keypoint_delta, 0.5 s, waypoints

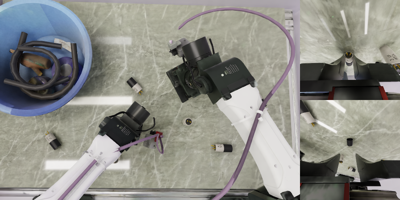R 141 596 96, -12 97 19, 86 0 51, 56. L -97 685 -31, -1 100 -1, -24 -1 -97, 26. Camera 701, 3 99 10, 100 -3 0

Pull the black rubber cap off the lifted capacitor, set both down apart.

R501500500494499497502501502 L494445519523495494491500443
